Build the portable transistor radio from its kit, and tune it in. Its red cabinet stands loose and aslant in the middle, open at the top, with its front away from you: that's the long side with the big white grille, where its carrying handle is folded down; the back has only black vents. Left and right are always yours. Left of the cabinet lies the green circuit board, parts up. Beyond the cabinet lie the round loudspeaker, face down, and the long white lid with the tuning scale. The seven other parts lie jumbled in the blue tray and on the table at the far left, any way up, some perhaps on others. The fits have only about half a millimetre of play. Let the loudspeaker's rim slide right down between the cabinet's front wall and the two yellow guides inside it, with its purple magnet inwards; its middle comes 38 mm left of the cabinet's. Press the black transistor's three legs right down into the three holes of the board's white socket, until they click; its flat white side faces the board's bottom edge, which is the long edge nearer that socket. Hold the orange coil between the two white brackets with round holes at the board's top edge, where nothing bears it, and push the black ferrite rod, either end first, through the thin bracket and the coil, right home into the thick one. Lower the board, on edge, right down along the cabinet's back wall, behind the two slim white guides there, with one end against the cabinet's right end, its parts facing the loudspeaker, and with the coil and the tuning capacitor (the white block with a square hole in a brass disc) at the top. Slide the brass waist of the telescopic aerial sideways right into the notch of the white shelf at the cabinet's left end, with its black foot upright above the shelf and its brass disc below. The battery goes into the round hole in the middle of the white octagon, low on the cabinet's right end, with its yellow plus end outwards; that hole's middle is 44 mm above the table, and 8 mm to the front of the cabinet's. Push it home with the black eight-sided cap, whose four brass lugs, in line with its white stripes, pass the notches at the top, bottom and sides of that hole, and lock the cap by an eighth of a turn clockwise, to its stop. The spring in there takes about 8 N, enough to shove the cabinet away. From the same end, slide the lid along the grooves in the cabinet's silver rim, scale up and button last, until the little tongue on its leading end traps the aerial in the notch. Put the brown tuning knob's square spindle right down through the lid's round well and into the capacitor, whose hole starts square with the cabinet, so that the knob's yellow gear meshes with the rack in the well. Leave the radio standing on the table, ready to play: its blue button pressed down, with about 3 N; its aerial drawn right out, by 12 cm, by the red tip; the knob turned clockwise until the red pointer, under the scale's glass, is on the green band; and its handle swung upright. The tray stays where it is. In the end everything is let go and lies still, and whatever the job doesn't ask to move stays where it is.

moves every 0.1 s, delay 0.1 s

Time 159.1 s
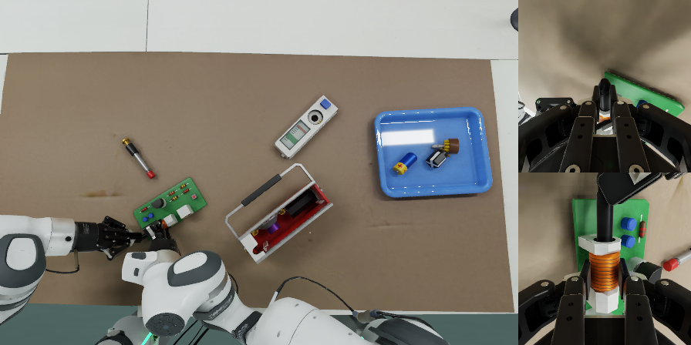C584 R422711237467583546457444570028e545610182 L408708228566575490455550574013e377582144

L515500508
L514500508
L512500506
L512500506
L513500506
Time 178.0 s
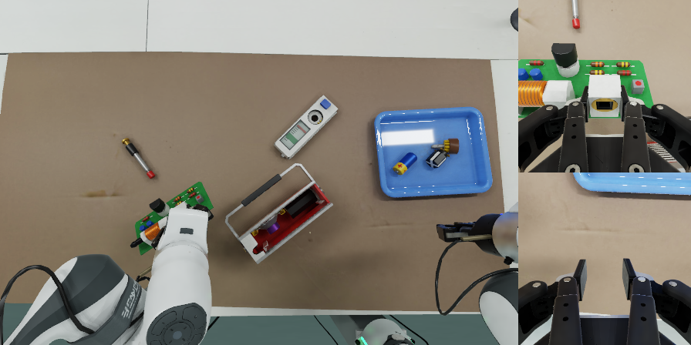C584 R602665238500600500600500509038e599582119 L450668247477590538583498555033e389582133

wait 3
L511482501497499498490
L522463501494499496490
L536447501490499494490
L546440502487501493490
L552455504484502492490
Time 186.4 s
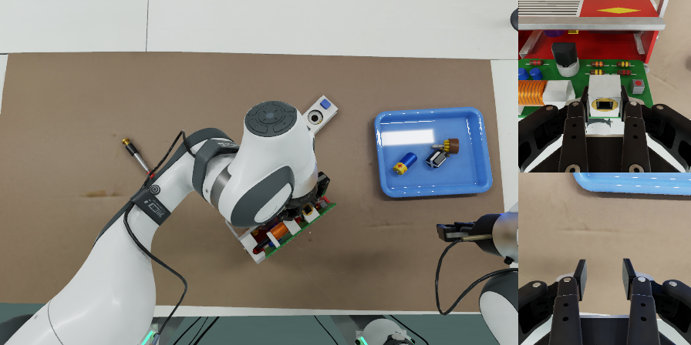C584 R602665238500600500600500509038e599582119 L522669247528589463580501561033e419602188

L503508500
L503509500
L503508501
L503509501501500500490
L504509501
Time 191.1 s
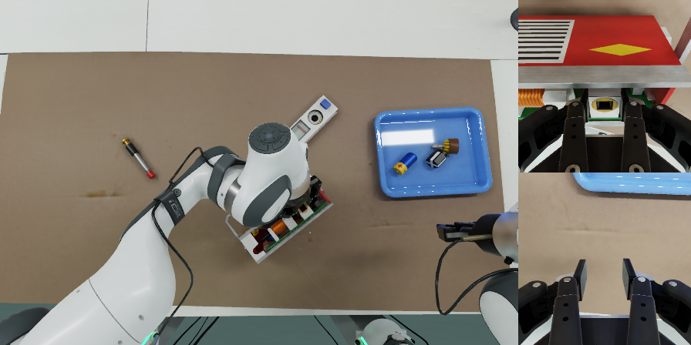C584 R602665238500600500600500509038e599582119 L523692248528589465579499561033e421604190

L500511500
L500510500499500500490
L500507499
L500507499
L500507499
L500507499
L500507499
L500507499
L500507499
L500507499
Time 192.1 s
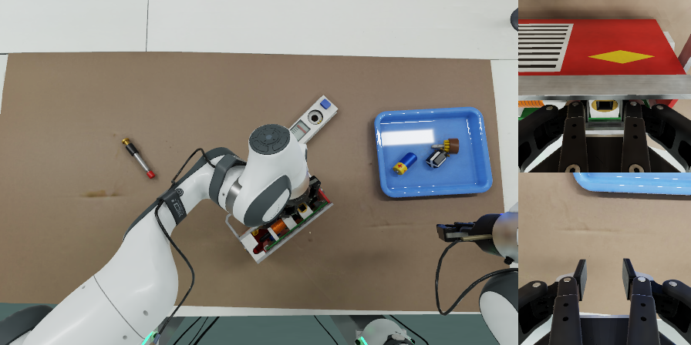C584 R602665238500600500600500509038e599582119 L523694248528589465579499561033e421605190

L500507499
L500506499
L500506499
L500506499
L499506499
L500503500
L500500500
L500500500500500500514
L500500500500500500512
L500500500500500500512
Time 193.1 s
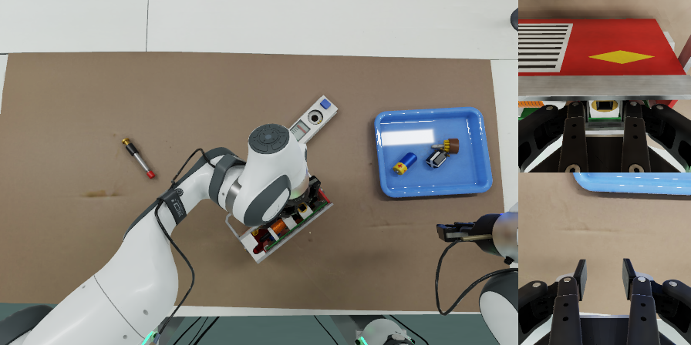C584 R602665238500600500600500509038e599582119 L523694248528589465579499561036e421605190

L500500500500500500506
L501497500
L500495500
L500494500
L500495500
L500495500
L500495500
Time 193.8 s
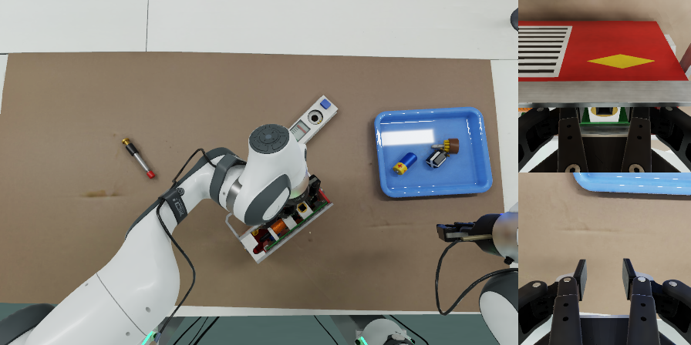C584 R602665238500600500600500509038e599582119 L523695248528589465579499561045e421606191

L499496499
L499497498
L498498498
L495487502
L491476506
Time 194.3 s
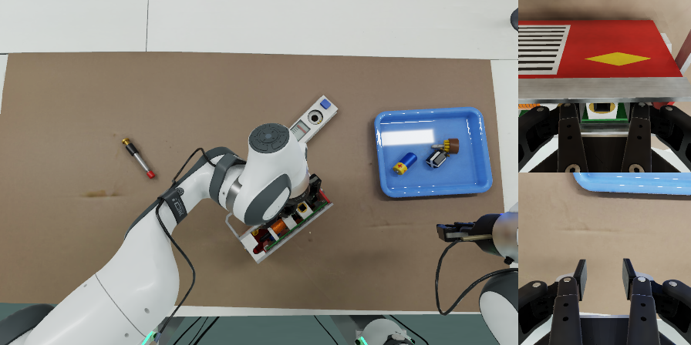C584 R602665238500600500600500509038e599582119 L524694249529589465579498561045e421605190

L489464508
L488456509
L491452507
L493451504
L482470506501498503500
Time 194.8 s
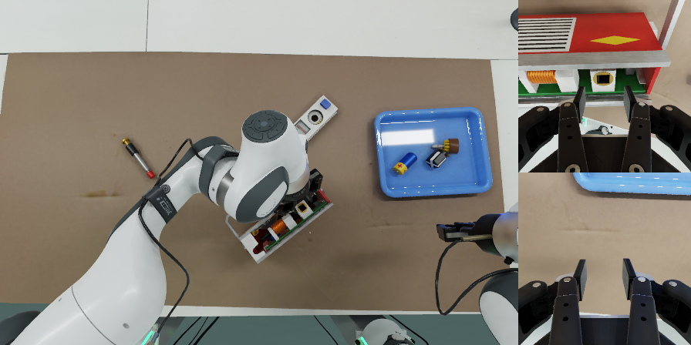C584 R602665238500600500600500509038e599582119 L522680251529589465580497559045e419603189

L469489509502497505500
L456506513504497507500
L461512510503497506500
L456516509505499507500
L453516509507500507500
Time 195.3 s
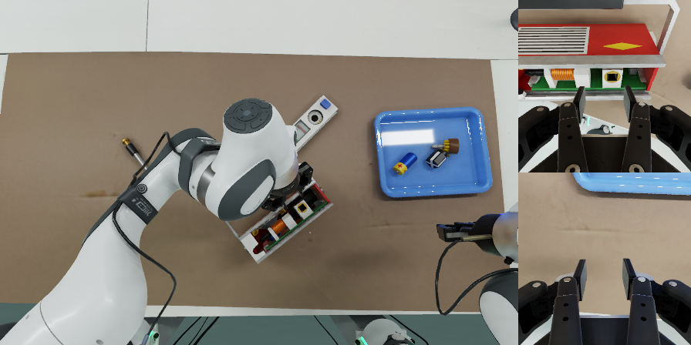C584 R602665238500600500600500509038e599582119 L514675254527591468579498561045e416600186

L448517511508500507500
L457513508507500506500
L455513508507500506500
L453514509508500507500
L448516511509501508500
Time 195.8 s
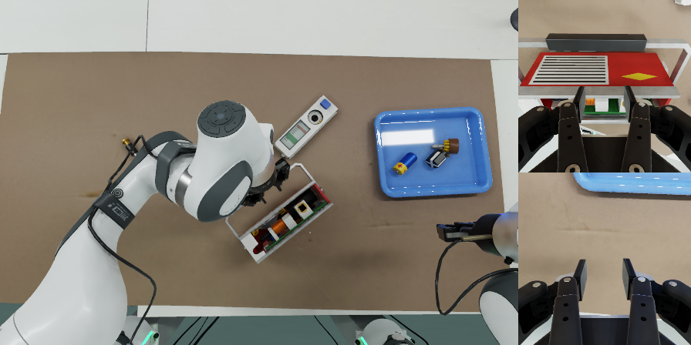C584 R602665238500600500600500509038e599582119 L500679258523594473579499562045e412596183

L458513508507501506500
L456513507507501506500
L454513508508501506500
L448515510509501507500
L458512507507501506500
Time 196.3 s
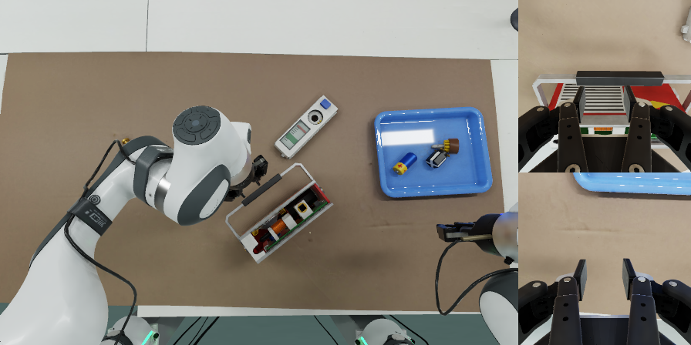C584 R602665238500600500600500509038e599582119 L487682262518596480579499562045e408592179

L456512507507501506500
L455512508507501507500
L450514510508501508500
L460511507507501506500
L458511508507501506490
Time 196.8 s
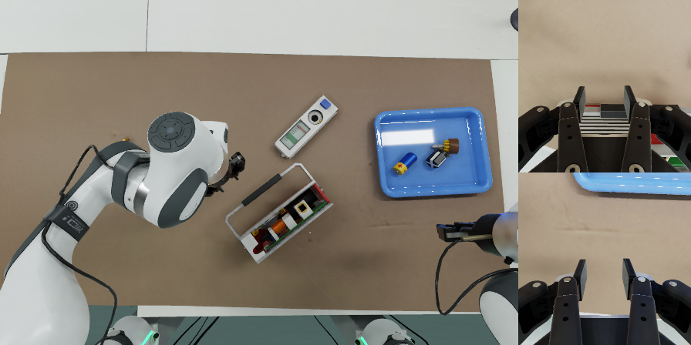C584 R602665238500600500600500509038e599582119 L472686266512598486578499562045e404590175

L455511508508502507490
L450513510508502508492
L460510507507502506500
L459510507507501506500
L456510508507501506500
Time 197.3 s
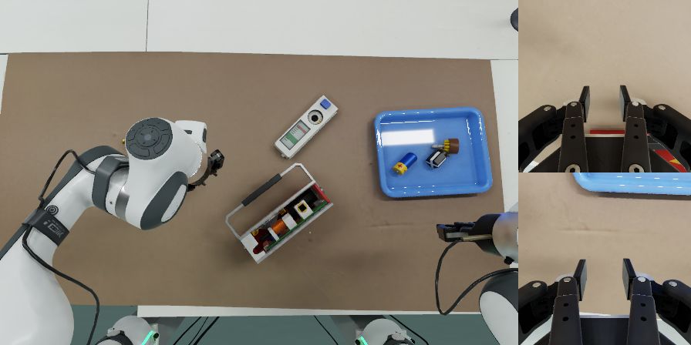C584 R602665238500600500600500509038e599582119 L459690270507599493578499563036e401588173

L451511509508502507500
L460509506507502506500
L459509506507502506500
L458509507507502507500
L452510509508502507500
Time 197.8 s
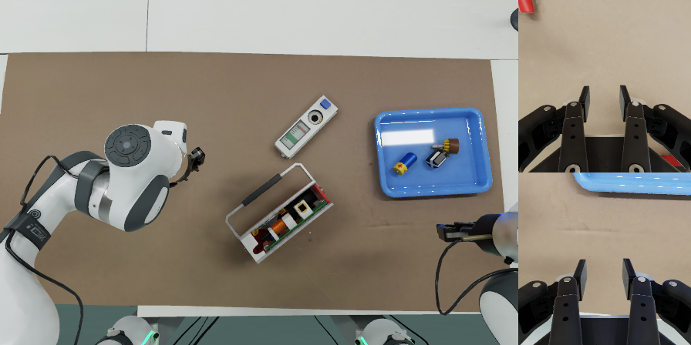C584 R602665238500600500600500509038e599582119 L445694273502600499578499563036e399587171

L462508506506502506500
L460508506506502506500
L458508507507502507500
L453509509508502507500
L463507506507502506500
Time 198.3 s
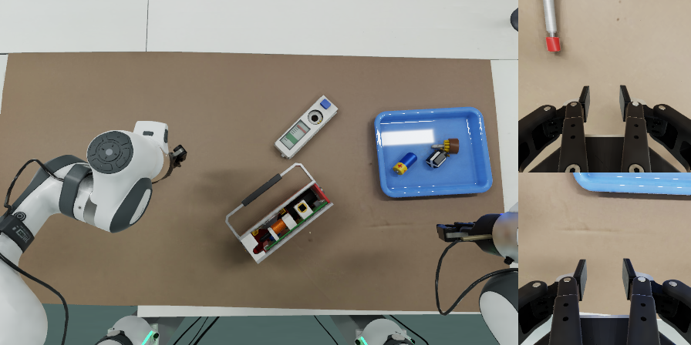C584 R602665238500600500600500509038e599582119 L431697277496600506578499563036e396586169

L462507506506502506500
L460507507507503507500
L457508508507503507500
L464507506506502506500
L467506504505502505500
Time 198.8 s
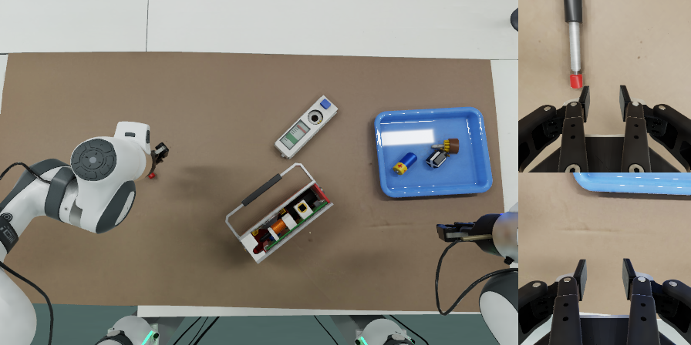C584 R602665238500600500600500509038e599582119 L416701281490599513577499563036e394586169

L472504504505503505500
L475503504505503505500
L478502503504503505500
L481501502504502504500
L484501502504502504500
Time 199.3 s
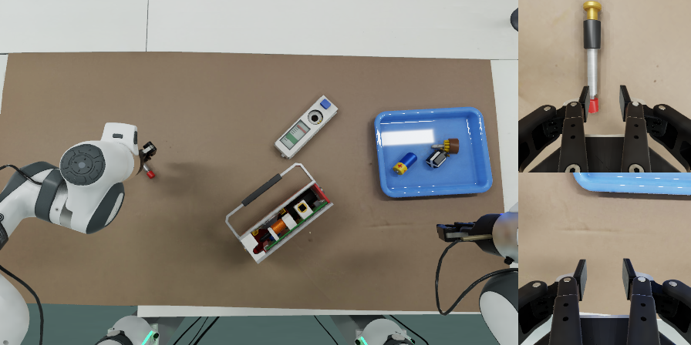C584 R602665238500600500600500509038e599582119 L409703283487598517578499563036e393586169

L485501502503502503500
L486501501503502503500
L486500501503502503500
L487501502503502504500
L490500501503502504500
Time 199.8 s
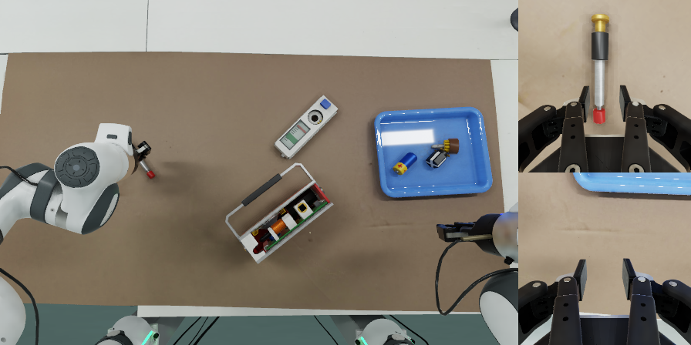C584 R602665238500600500600500509038e599582119 L404704284486597519578499563036e392586170

L493499500502502503500
L495499500502502502500
L496499500502501502500
L496499499502501502500
L496499499501501502500
L497499499
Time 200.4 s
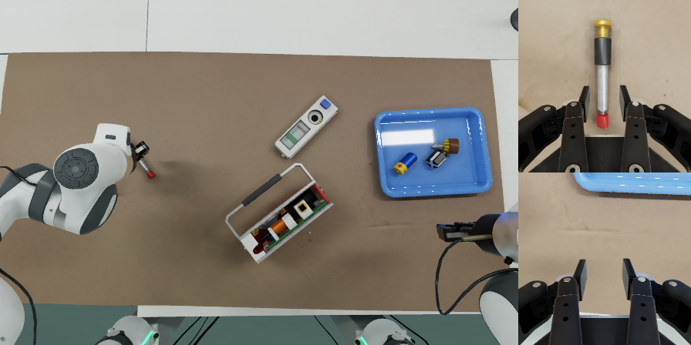C584 R602665238500600500600500509038e599582119 L403704285485597520578499562036e392586170

L498498499
L500498499
hold
hold
hold
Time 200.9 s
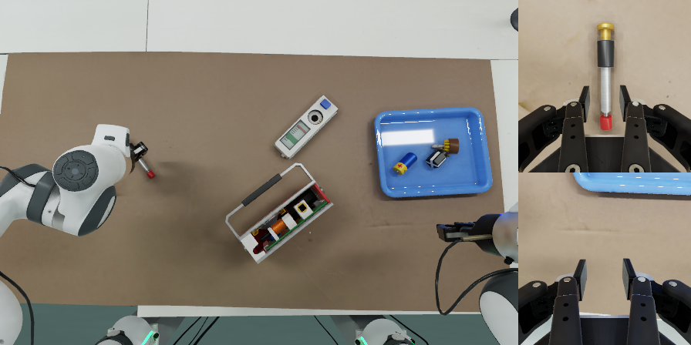C584 R602665238500600500600500509038e599582119 L402704284484596521579500561036e392585169

hold
hold
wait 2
L498510503
L497518504
L497520505
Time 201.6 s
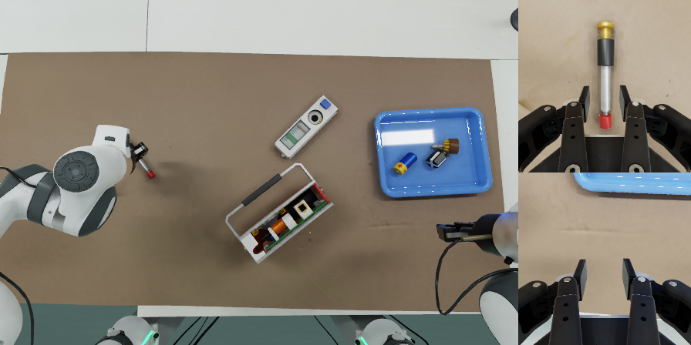C584 R602665238500600500600500509038e599582119 L402704284484596521579500562036e392585169

L497523507
L497524509
L498523511
L498520510
L498518510
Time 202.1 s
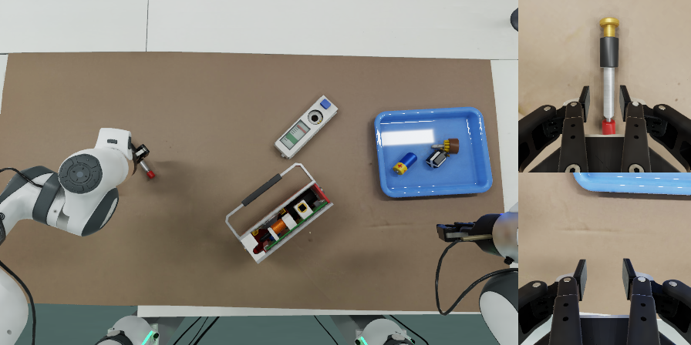C584 R602665238500600500600500509038e599582119 L401709284484596521579500562036e392586171

L498516510
L497516511
L497516511
L497517511
L497514511
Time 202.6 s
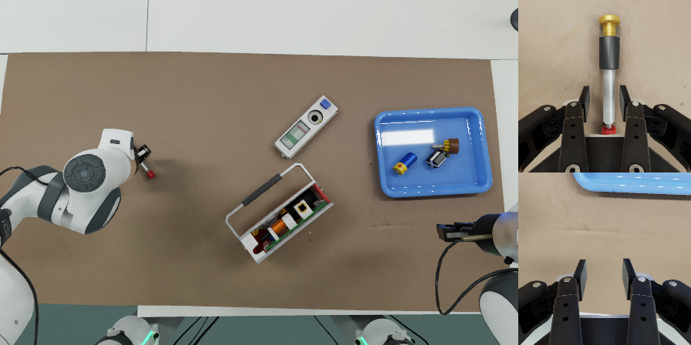C584 R602665238500600500600500509038e599582119 L401713284484597521579499562036e392587174

L498512510
L498509510
L498507510
L498507510
L498507510
L498507510
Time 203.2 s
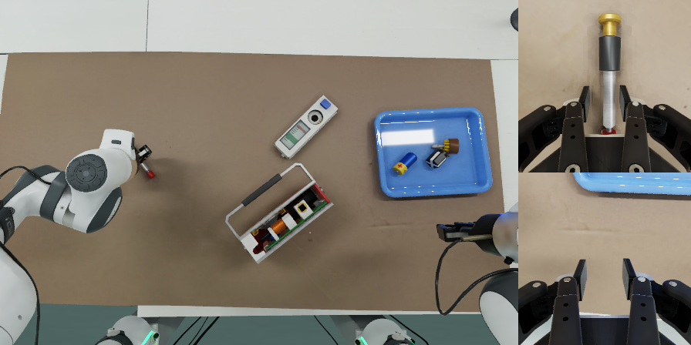C584 R602665238500600500600500509038e599582119 L400715285484597521579499562036e393588175

L500505508
L501503506
L502501503
L502499500
L501498498
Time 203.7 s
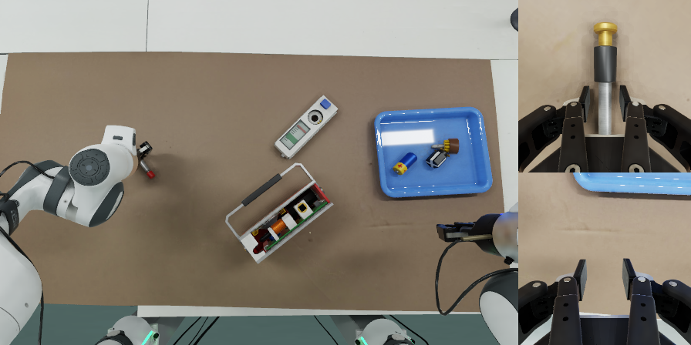C584 R602665238500600500600500509038e599582119 L400717288484596521579500562036e393589178

L500498497
L500498497
L500498497
L500498497
L500498497
L500498497
L500498497
L500498497500500500464
L500498497500500500464
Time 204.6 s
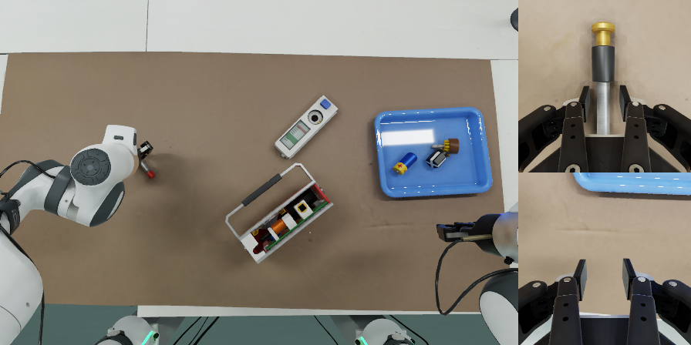C584 R602665238500600500600500509038e599582119 L400717288484596521579500562035e394589178

L500498497500500500466
L499498497500500500482
L499498497500500500486
L499498498500500500486
L499498498500500500486
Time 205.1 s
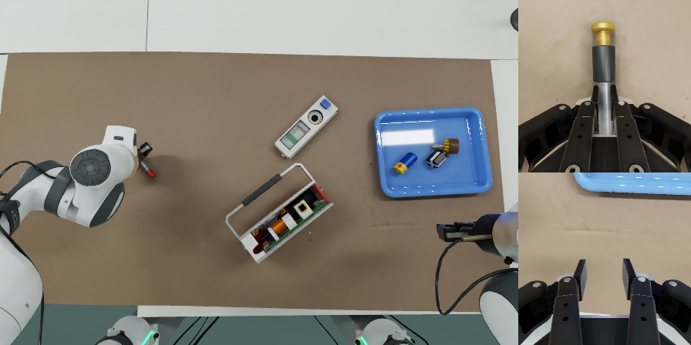C584 R602665238500600500600500509038e599582119 L400717287484596521579500562014e394589178

hold
hold
hold
hold
L500481501
L500461501
